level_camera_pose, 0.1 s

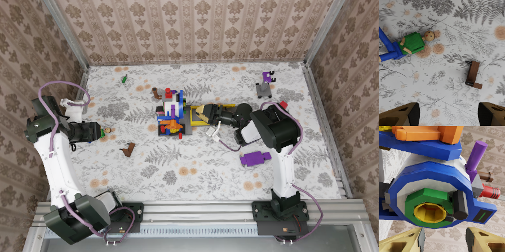R 13 824 528, -97 -7 24, 1 -97 -25, 34. L -373 729 391, 8 88 47, 100 -10 1, 48. Camera 948, -3 87 49, 100 3 0
R503706382403493524501403475034 L407682348508588547600490501048

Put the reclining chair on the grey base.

R504704380402492520503403476035
